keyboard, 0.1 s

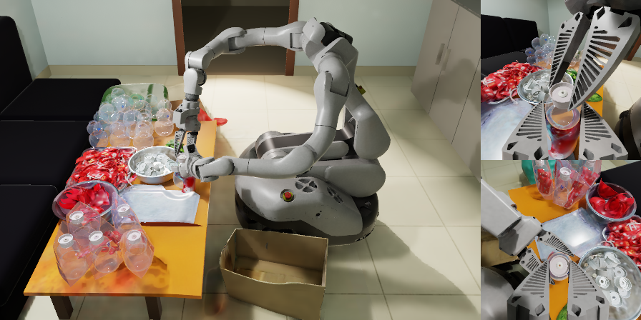R -245 1000 1496, -18 92 -33, -90 -1 44, 47. L -249 1055 1500, -39 51 77, 89 0 45, 85. Camera 1470, 0 56 83, 100 0 0

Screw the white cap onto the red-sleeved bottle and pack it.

R> a1 r1 s1 e4 x6 L> r1 x40
